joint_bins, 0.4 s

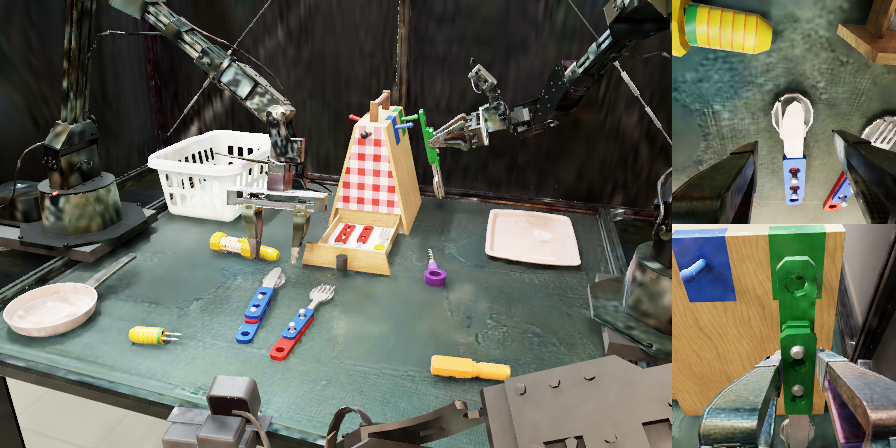R joints -64 24 16 90 61 -127, 353 -93 147, -7 95 -29, 100 7 -1, 21. L joints 2 16 21 -13 54 -88, -27 85 49, -21 -4 -98, 18 -98 0, 50. Camera -727 -251 432, 87 29 -40, 32 -95 0

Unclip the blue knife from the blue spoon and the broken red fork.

129 130 123 127 127 133 0 128 128 128 128 128 128 204
